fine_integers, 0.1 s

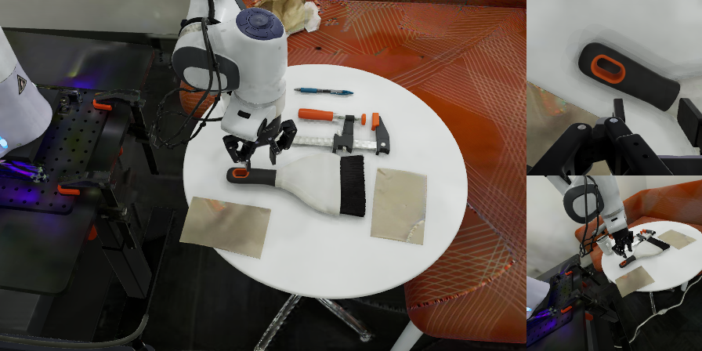R 477 5 74, -1 -1 -100, 91 42 -1, 49. Camera 557 -610 931, -7 56 -82, 99 12 0
47709,527,7438,-16863,-26503,174,4942

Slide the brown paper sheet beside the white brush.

45992,-2784,7363,-18922,-25078,-15,4862
